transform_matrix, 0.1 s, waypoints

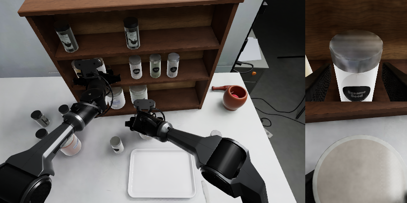R 388 9 89, 48 -3 -88, -8 -100 -1, 79. L 530 175 284, 96 2 -28, 2 -100 0, 61. Camera 9 -3 778, 58 -2 -81, -6 -100 -2
right matrix: 0.875 -0.081 0.477 0.388 -0.075 -0.997 -0.032 0.009 0.478 -0.007 -0.878 0.089; gripper: 0.079
left matrix: 0.275 0.023 0.961 0.530 0.003 -1.000 0.023 0.175 0.961 -0.003 -0.275 0.284; gripper: 0.061

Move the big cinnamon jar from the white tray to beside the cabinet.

right matrix: 0.866 -0.082 0.493 0.394 -0.073 -0.997 -0.036 0.006 0.494 -0.005 -0.869 0.086; gripper: 0.038
left matrix: 0.281 0.021 0.959 0.529 0.012 -1.000 0.019 0.174 0.960 0.006 -0.281 0.284
